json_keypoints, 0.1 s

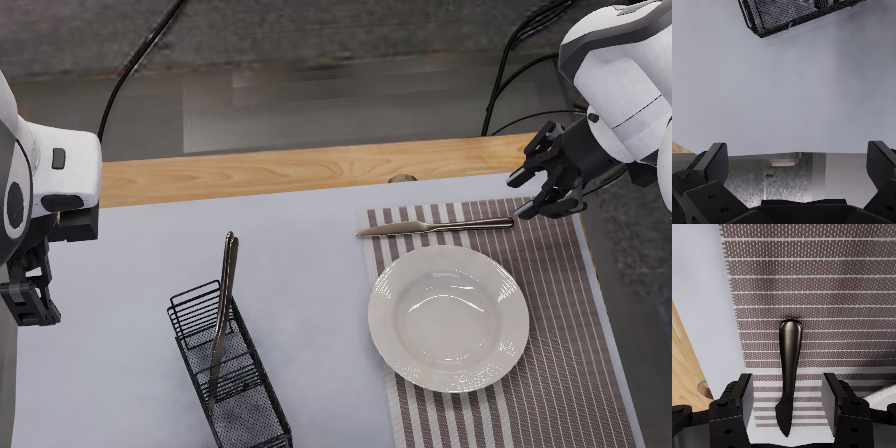R 523 -277 75, 1 56 -83, -100 0 -1, 42. L 332 283 315, -2 0 -100, -100 -1 2, 85. Camera -79 44 1067, 51 -5 -86, -10 -99 0
{"right": {"points": [521.8, -343.6, 174.9, 553.7, -276.8, 75.6, 491.5, -276.7, 75.1]}, "left": {"points": [333.8, 282.8, 435.4, 279.1, 282.0, 316.5, 384.0, 283.2, 314.5]}}

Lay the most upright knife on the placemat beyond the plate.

{"right": {"points": [518.9, -357.9, 217.3, 550.3, -291.2, 117.6, 488.1, -291.0, 117.6]}}
